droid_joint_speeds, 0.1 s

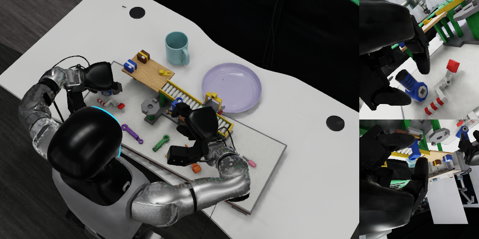R joints -73 -49 111 12 4 -24 -61, 293 -1 181, 4 73 -69, 35 63 69, 25, tips -9 68 131, -8 104 129, -48 45 62. L joints -25 57 -26 39 73 -43 33, 308 277 86, 32 21 -93, -49 87 3, 43, tips 4 -62 133, 4 -110 132, -40 -46 63. Camera -286 -384 1383, 42 27 -86, 55 -84 0

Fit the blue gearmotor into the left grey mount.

[0.00, 0.00, 0.00, 0.00, 0.00, 0.00, 0.00, 0.78, 0.000, 0.000, 0.000, 0.000, 0.000, 0.000, 0.000, 0.000, 0.000, -0.06, -0.07, -0.09, 0.16, 0.17, 0.03, 0.20, 0.51, 0.000, 0.000, 0.000, 0.000, 0.000, 0.000, 0.000, 0.000, 0.000]
